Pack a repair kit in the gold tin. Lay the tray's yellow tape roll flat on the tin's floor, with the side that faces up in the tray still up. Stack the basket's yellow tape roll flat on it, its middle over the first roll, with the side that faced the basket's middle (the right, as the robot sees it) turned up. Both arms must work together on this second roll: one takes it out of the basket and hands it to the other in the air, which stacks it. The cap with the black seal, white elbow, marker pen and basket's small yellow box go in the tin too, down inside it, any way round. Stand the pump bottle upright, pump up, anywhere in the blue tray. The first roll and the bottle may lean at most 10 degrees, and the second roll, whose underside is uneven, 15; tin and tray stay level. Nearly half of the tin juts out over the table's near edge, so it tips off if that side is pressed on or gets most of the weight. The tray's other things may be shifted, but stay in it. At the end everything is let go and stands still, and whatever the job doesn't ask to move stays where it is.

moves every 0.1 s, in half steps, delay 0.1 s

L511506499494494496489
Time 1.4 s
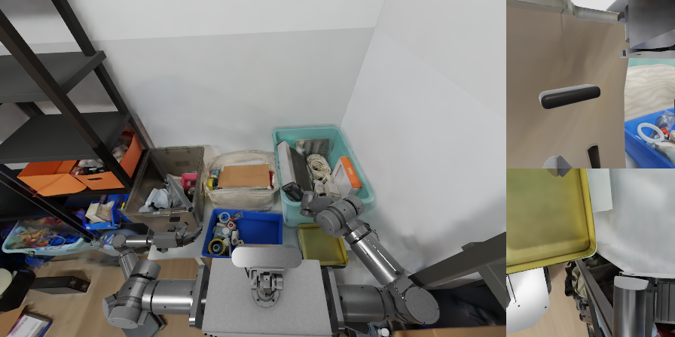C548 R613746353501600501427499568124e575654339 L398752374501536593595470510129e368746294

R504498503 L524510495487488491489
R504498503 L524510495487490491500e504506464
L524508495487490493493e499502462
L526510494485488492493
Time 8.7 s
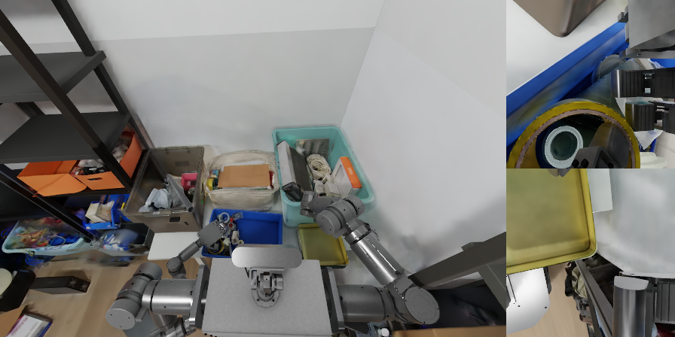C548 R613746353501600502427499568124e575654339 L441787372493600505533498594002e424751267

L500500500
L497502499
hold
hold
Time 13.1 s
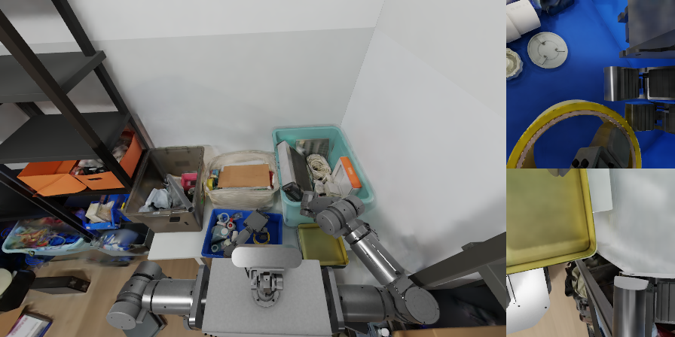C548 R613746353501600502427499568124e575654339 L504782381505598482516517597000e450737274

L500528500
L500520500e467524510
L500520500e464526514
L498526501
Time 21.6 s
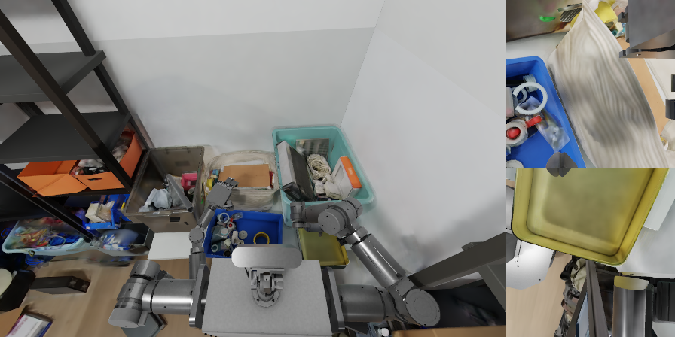C548 R592757358485597480404490525124e573653337 L460741410516597518498482598117e429749290

R354530509486426525500e487498488
R345522500489426526500e487498488
R341510491491426527500e487496487
R340498485495430525500e487494487
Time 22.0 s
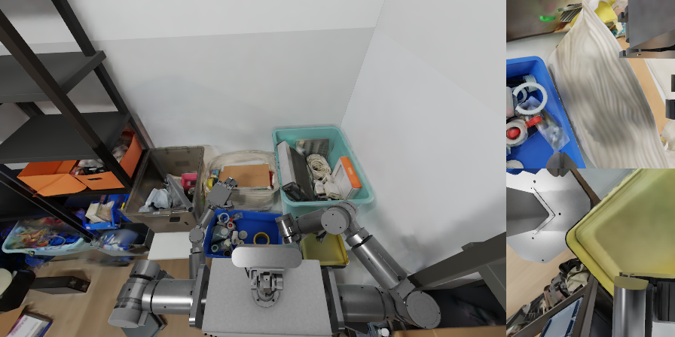C548 R561763358483590461408471474124e570653335 L460741410516597518498482598117e429749290

R350490478498436523500e487498488
R365484472501444520500e488498490
R387480472502454517500e489498492
R417482477502466513500e492498493
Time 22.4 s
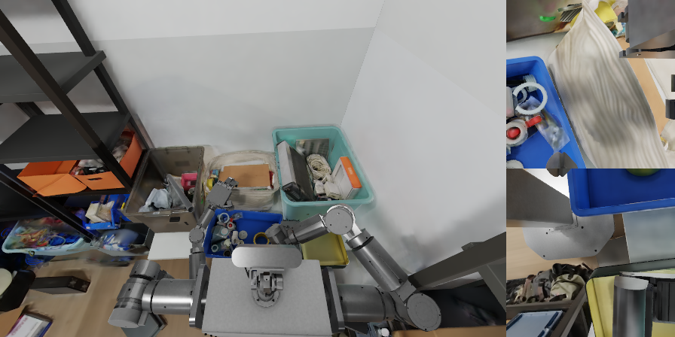C548 R531761353488587453433458439124e568652332 L460741410516597518498482598117e429749290

R453488488501480506500e496498496
R482496496501492502500e499500498
R496500497
hold
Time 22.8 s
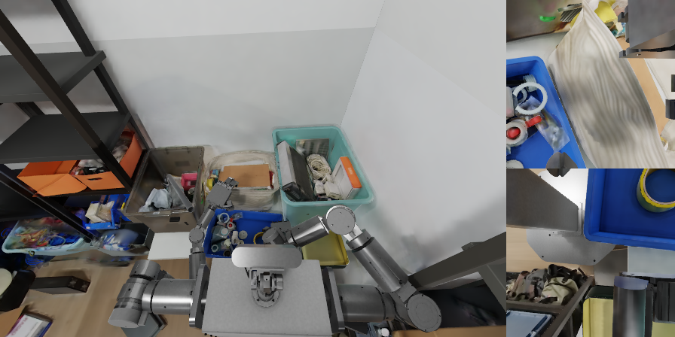C548 R522759350490587452444455430124e567652332 L460741410516597518498482598117e429749290

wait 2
R498500505e501502502
R498504514504494500500e503506505
R496508527509488500500e505510509
R492512538512484501500e506516512
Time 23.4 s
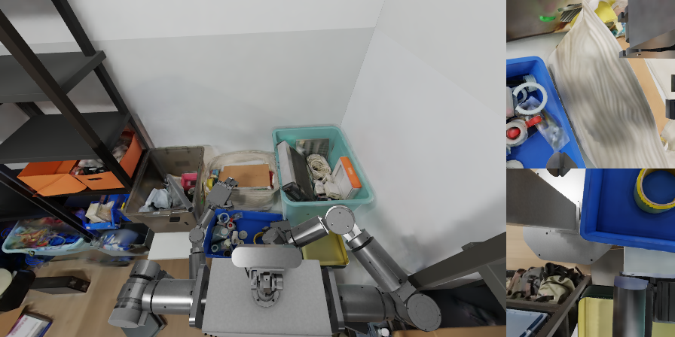C548 R522759352491588453445457429124e567652332 L460741410516597518498482598117e429749290

R490516546514478502500e510520515
R487518549516474501500e511526517
R484520548518470500500e511530517
R481520546520466499500e512534519
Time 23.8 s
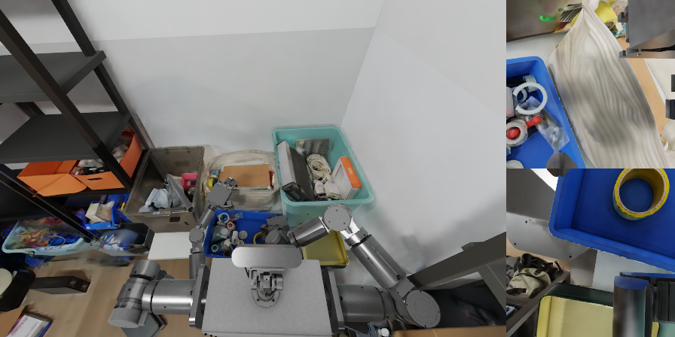C548 R519762362498593463460466415124e569658335 L460741410516597518498482598117e429749290

R478522540521464498500e512536519
R476524532520462499500e511538517
R473526523520460499500e513538516
R471526514519460497500e512540514
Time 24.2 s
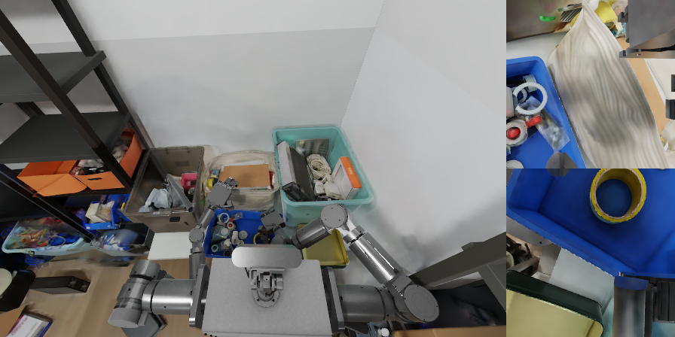C548 R515766370506597477481478404124e571664339 L460741410516597518498482598117e429749290

R472524503516460496500e511538512
R472524494514462497500e510536511
R476524488514466497500e509534509
R478520484513470498500e508532507
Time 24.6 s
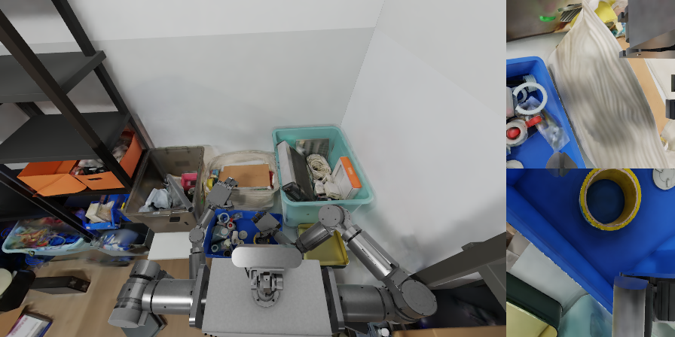C548 R509772371513599494512492401124e573672342 L460741410516597518498482598117e429749290

R483516484509476500500e507524505
R487514487506482499500e504518503
R491508491504488498500e501510502
R497502495e501504502
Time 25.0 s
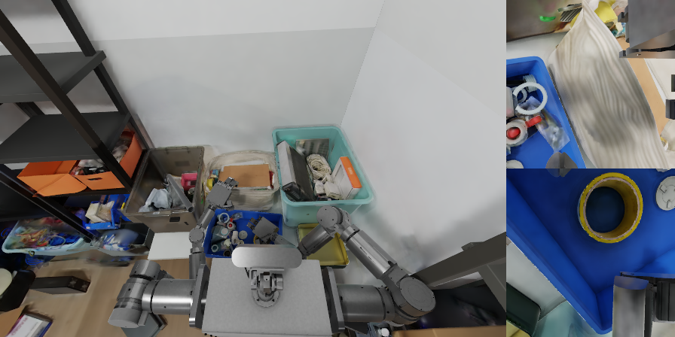C548 R505775368514599502528498404124e574677343 L460741410516597518498482598117e429749290

R500500500
hold
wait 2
R501512502500500500490
R502524504500500500490
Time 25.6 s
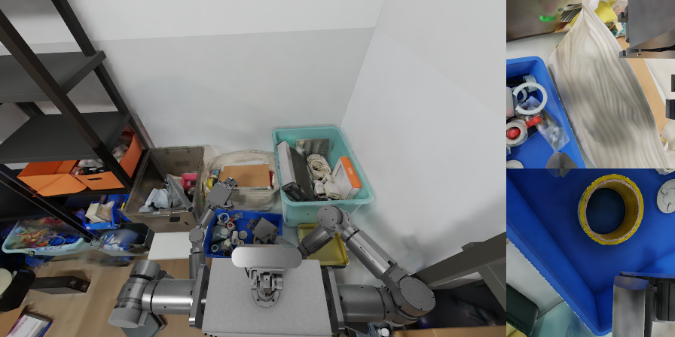C548 R505776368514599502529498404117e575678343 L460741410516597518498482598117e429749290

R502528504500500500505
R501522502e518534504
R501522502e521536505
R501526502
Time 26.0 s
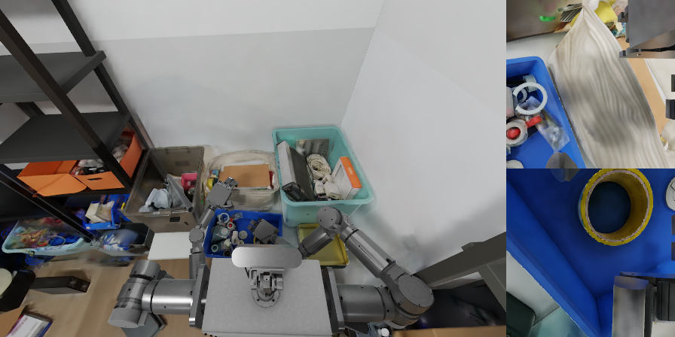C548 R506781368514599503529499404111e576684343 L460741410516597518498482598117e429749290

R500530500
R500526500
R500524500
R500528500e513534498
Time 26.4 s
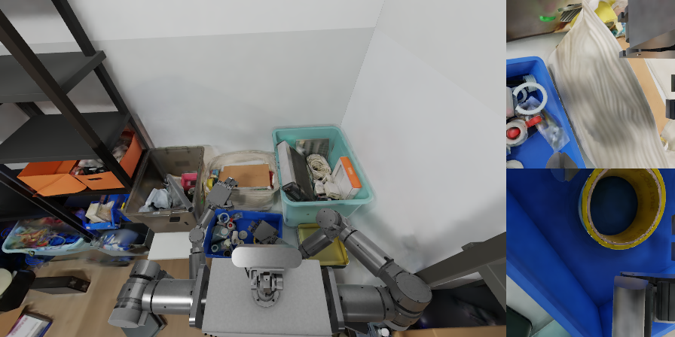C548 R506786369514599503529499404111e578689343 L460741410516597518498482598117e429749290

R499518498e513528500
R502508499500500500460
R500502500500500500460
R500500500500500500484
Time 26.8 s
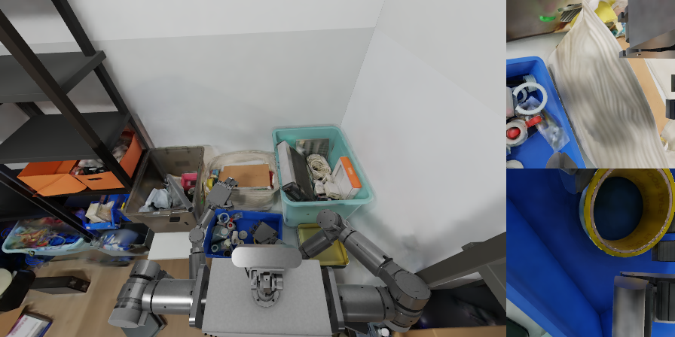C548 R505789368514599503529499404078e579694343 L460741410516597518498482598117e429749290

R500500500500500500483
R500500500500500500484
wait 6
R500480500
R501458502
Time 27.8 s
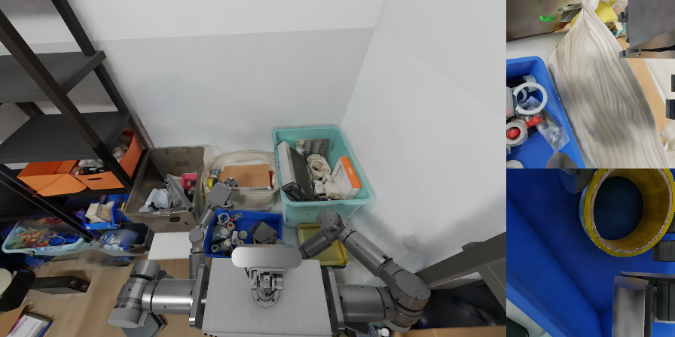C548 R505788368514599503529498404079e579693343 L460741410516597518498482598117e429749290

R501440502
R504434500
R514422497
R524416495
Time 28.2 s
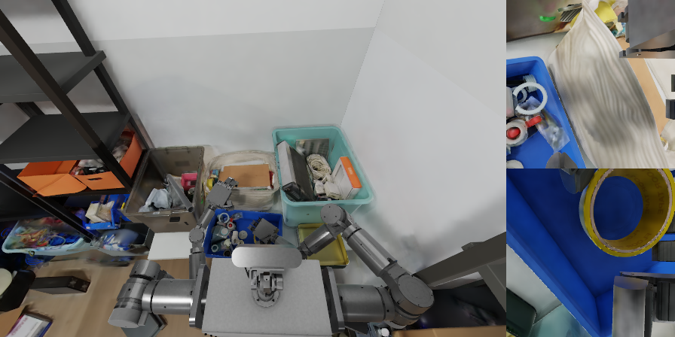C548 R506776368514599503530498405079e580682344 L460741410516597518498482598117e429749290

R523428497
R519442497
R511470499
R504492500
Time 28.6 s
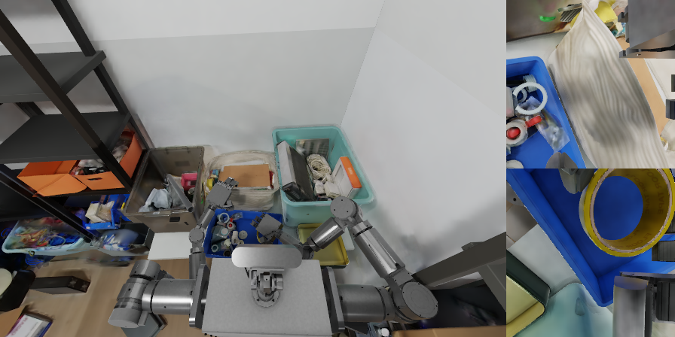C548 R510764367514599503530498405079e583669344 L460741410516597518498482598117e429749290

hold
hold
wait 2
R512500496497504499490e503494501
R547504483489512496490e511478499
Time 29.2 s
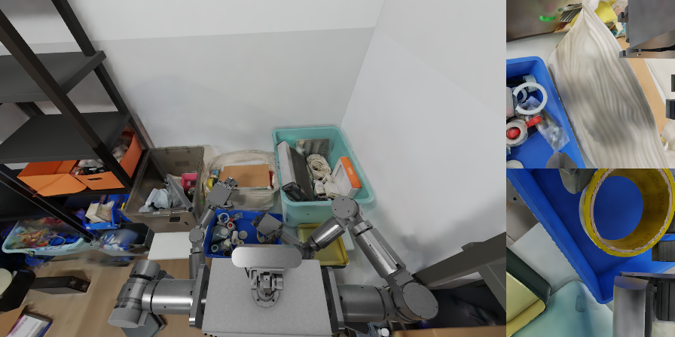C548 R511762367514599503530499405079e584668344 L460741410516597518498482598117e429749290

R594506468480522492490e522458495
R631502458476530488490e530444494
R660494448477536485490e537434488
R671488445479538481490e537434484
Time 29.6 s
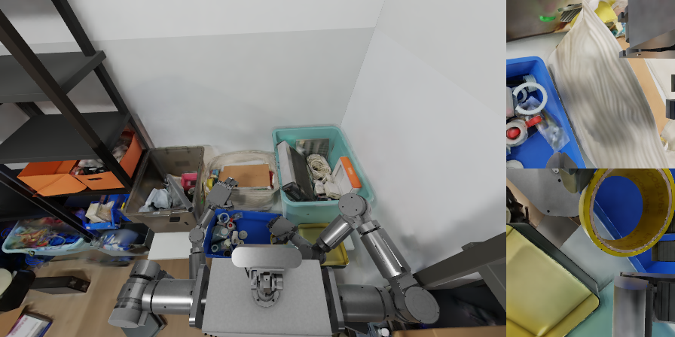C548 R533763358519597485511482402079e588659343 L460741410516597518498482598117e429749290

R664482448484536481490e533440481
R636480458490530485490e527450482
R584484475495518489490e518470486
R531492491497506495490e508486494
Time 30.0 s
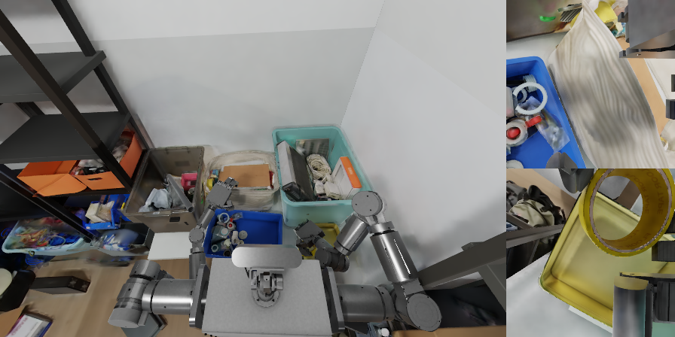C548 R564760349526592469485472405079e594648340 L460741410516597518498482598117e429749290

R505498497
hold
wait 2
R503504505501504502490e498510505
R513518521505516502490e494530514
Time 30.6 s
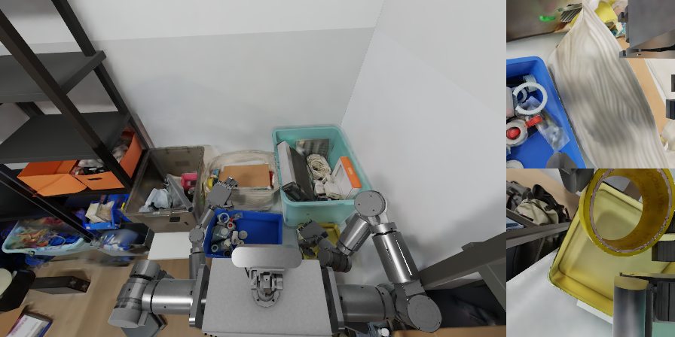C548 R566760348526591468483472406079e595648340 L460741410516597518498482598117e429749290

R529534535510528502490e489560526
R540548540514536502490e484582530
R550554542520540499490e479598529
R554552535523540497490e478606522
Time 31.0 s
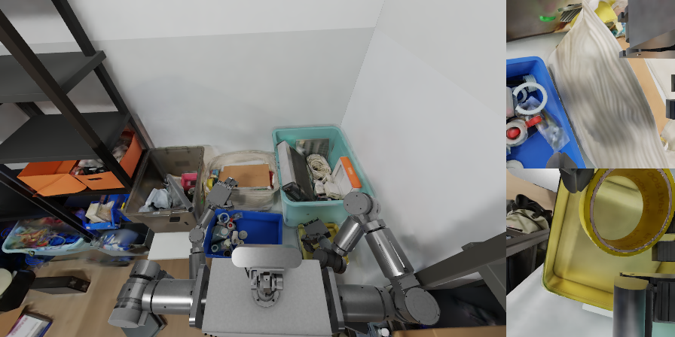C548 R571766355518594470466478409079e593657344 L460741410516597518498482598117e429749290

R551546526524536499490e479604513
R543536514524528499490e480592505
R532524506519518497490e484574499
R519514502513510498490e490544498
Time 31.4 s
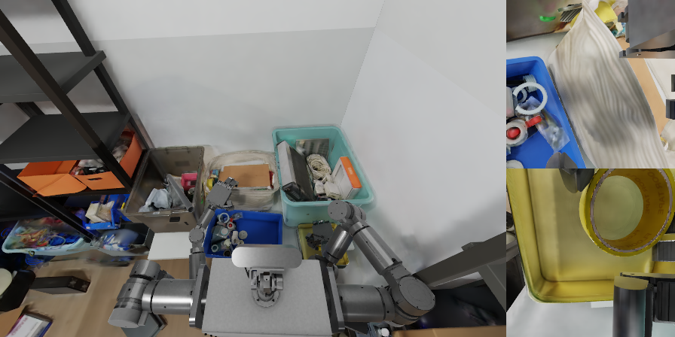C548 R583776361513598484442495419079e589679347 L460741410516597518498482598117e429749290

R507506501506504499490e495518498
hold
hold
hold
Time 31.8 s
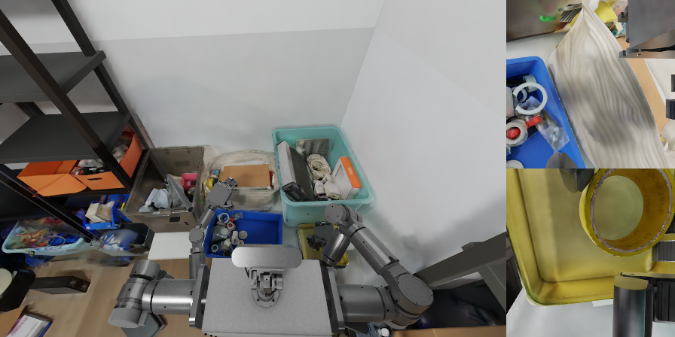C548 R584777361513598488439498421079e588685347 L460741410516597518498482598117e429749290

hold
R498512501
R499524503
R498528501
R498520501
R498522501
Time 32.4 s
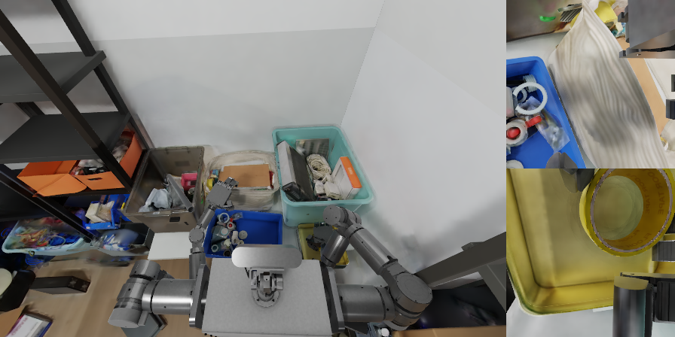C548 R584780362513598489439499421079e587688347 L460741410516597518498482598117e429749290

R499526503
R501528502
R500520500
R500516500e490506498
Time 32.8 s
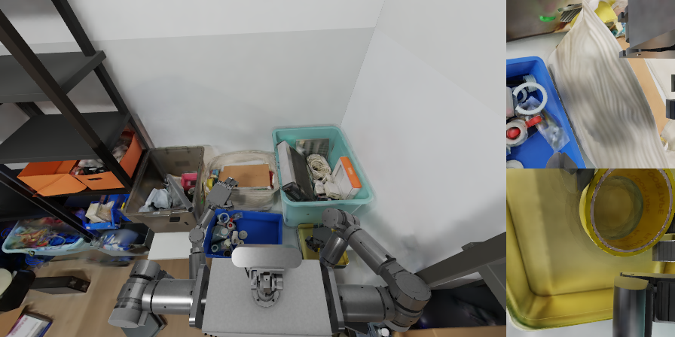C548 R584786362513598488439499421079e587692346 L460741410516597518498482598117e429749290

R498518501e489506496
R499510498498500501535
R499502498498500501535
R500500500500500500527
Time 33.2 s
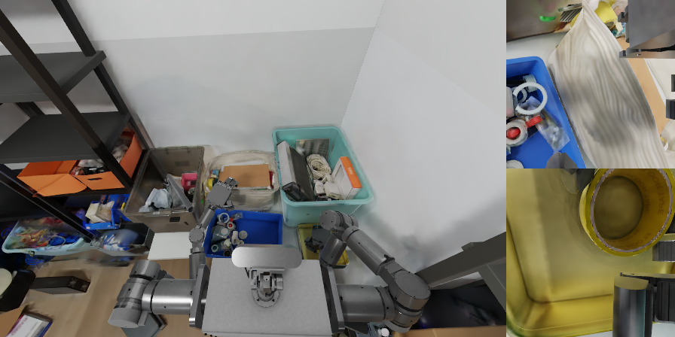C548 R584788362512599488439498421089e586694345 L460741410516597518498482598117e429749290

hold
hold
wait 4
R500476500
R502450499
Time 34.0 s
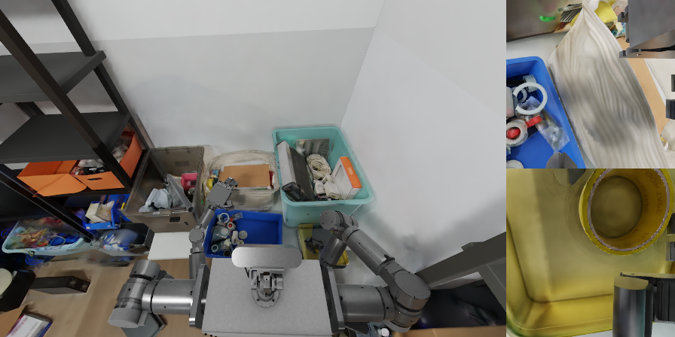C548 R584788362512598488439498420101e586692346 L460741410516597518498482598117e429749290

R501430497500500500475
R501422493500500500475
R501428493500500500493
R502436495500500500486
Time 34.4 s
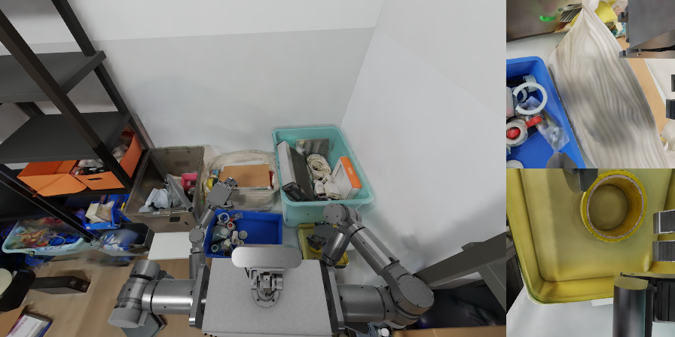C548 R584774361512598488440498420068e586681346 L460741410516597518498482598117e429749290

R501464497e488462495
R501490502e487486496
hold
hold
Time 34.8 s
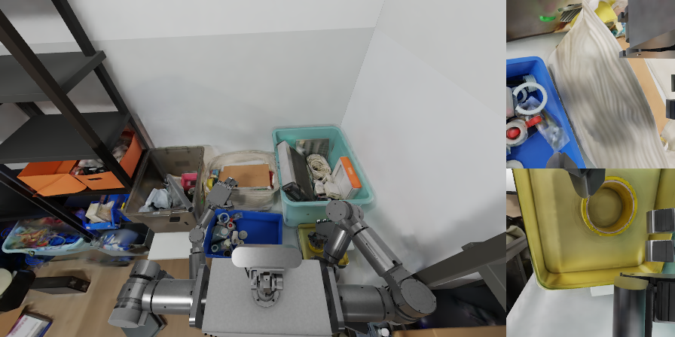C548 R584767360512598488439497420057e585674346 L460741410516597518498482598117e429749290

hold
R485504501498494505500e503498501
R442508505494480519500e512484501
R393506505489464532500e523470502
R361494496487452540500e534460501
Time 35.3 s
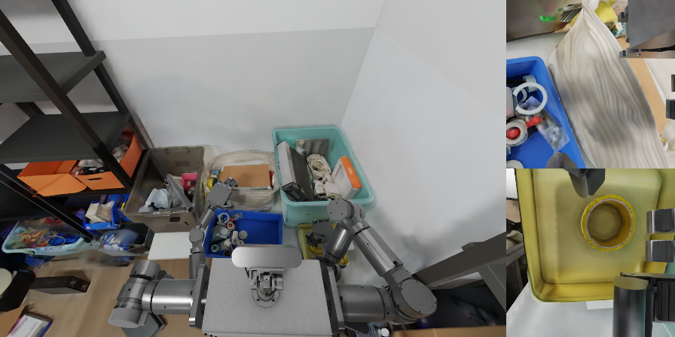C548 R579768361508599486445493417057e586672346 L460741410516597518498482598117e429749290

R359478482488446538500e535458498
R382470475490452530500e529462496
R426476477494468519500e521474496
R472488489499486507500e508492498
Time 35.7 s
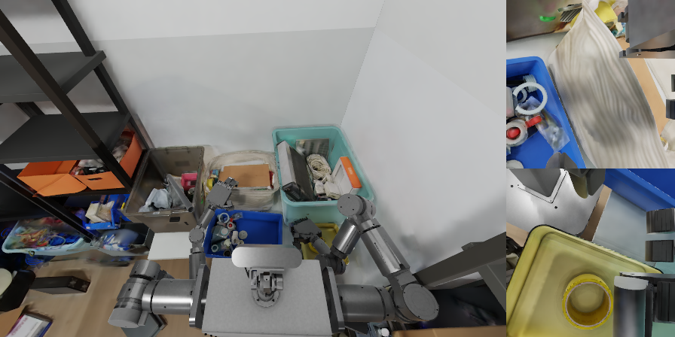C548 R549765357487596475485473405058e592664346 L460741410516597518498482598117e429749290

R497498499
hold
hold
hold
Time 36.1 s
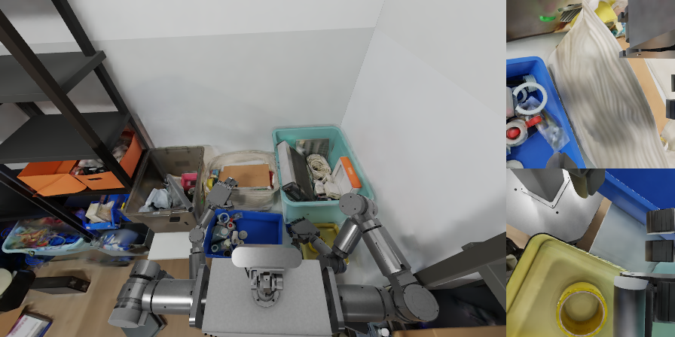C548 R547764356487596475489473404058e593663346 L460741410516597518498482598117e429749290

R491500500e498502501
R467504506501496506500e495512503
R437510509502488513500e490524503
R410514512505482515500e485534505
R388514514508478516500e480546505
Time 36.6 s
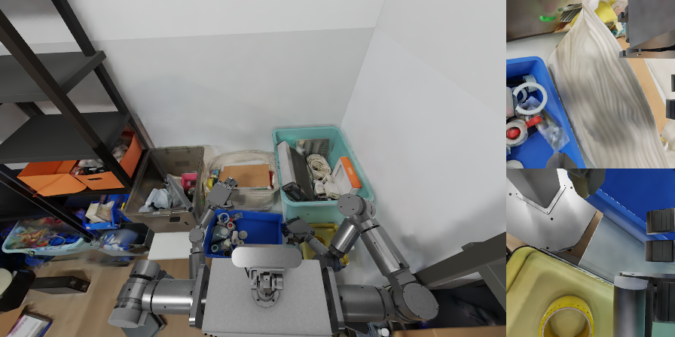C548 R538765358482595475496474403058e592667346 L460741410516597518498482598117e429749290

R372512513509474518500e479552502
R363510513513472521500e476558501
R363508513518470518500e471566497
R369508511522468513500e471566492
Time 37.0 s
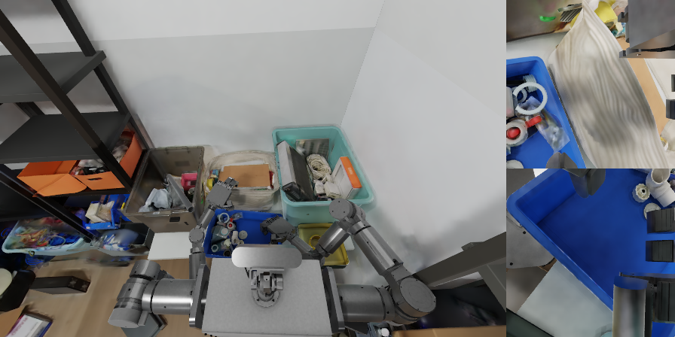C548 R511767361474594480517484403058e587678346 L460741410516597518498482598117e429749290

R377508509523468511500e472566489
R387510508526470507500e472566485
R403514507529474503500e470564481
R419518508529476499500e473560478
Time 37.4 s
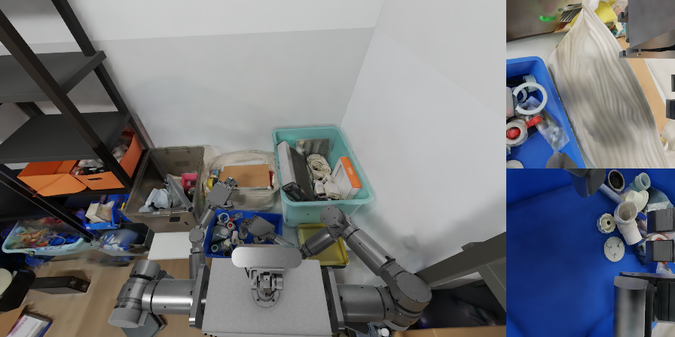C548 R486769364471595491539504408058e581692344 L460741410516597518498482598117e429749290

R432522508529480494500e475554477
R446524509527484491500e477548476
R459524507522486491500e480540479
R472522507519490493500e484532481
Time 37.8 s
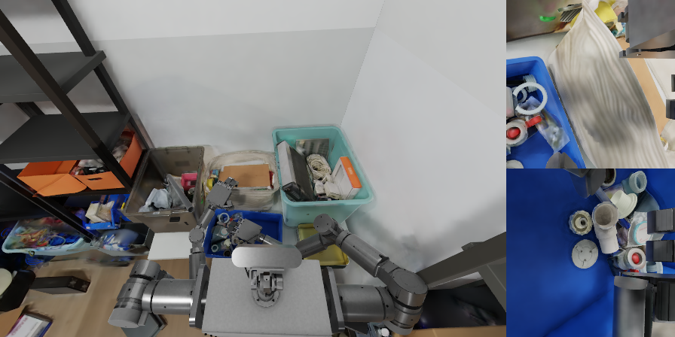C548 R473773366475597507552519417058e576702339 L460741410516597518498482598118e429749290

R482518505514494493500e488522486
R489512501509496495500e494514492
R496504500e498506496
hold
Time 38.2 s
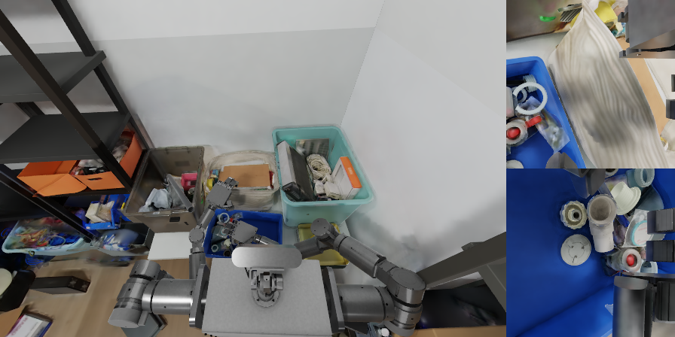C548 R469776367479597515556525421058e574707337 L460741410516597518498482598118e429749290

hold
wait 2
R496512502503500496500
R491522505505500493500
R487524502505500493500
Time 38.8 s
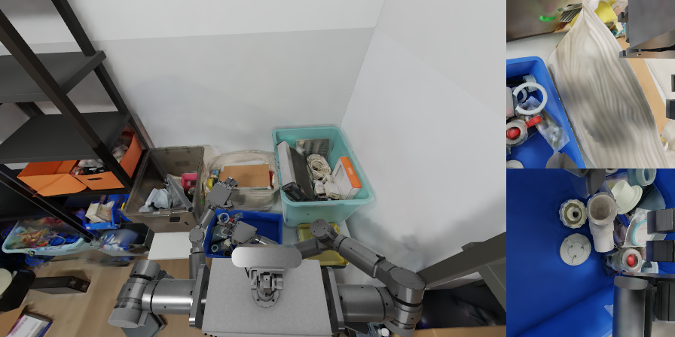C548 R469777368479597516556525421058e573708336 L460741410516597518498482598118e429749290

R489526501506500495500
R490528503506500495500e491532478
R490528503506500495500
R496526500
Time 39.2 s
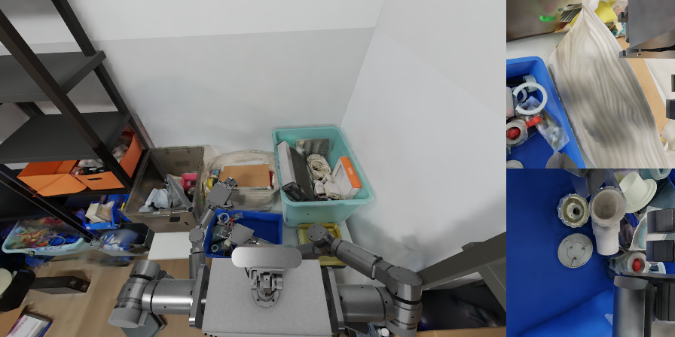C548 R466783369485597521557526422058e570713331 L460741410516597518498482598118e429749290

R497526499
R500516500500500500476
R499506498500500500476
R500504500500500500495
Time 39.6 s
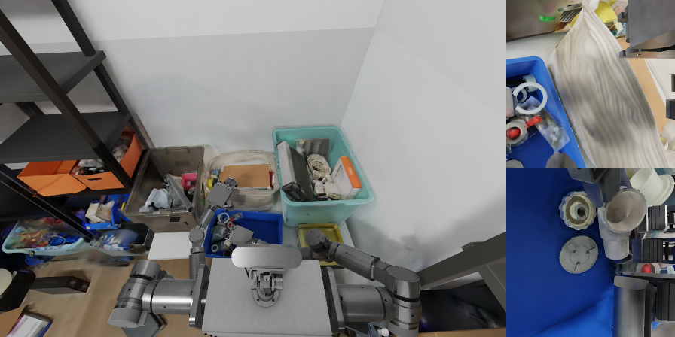C548 R466787369485597522557526422030e568717328 L460741410516597518498482598118e429749290

R500504500500500500485
Re507510496
Re508510498
R504484500
